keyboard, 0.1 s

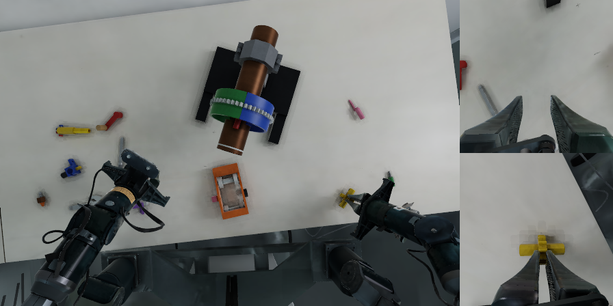R 331 652 -117, -22 97 13, -52 0 -85, 10. L -216 604 -33, 8 92 38, 83 15 -53, 38. Camera 696, -1 100 2, 100 1 0

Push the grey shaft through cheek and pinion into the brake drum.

R> x10 L> a16 f3 i1 q2
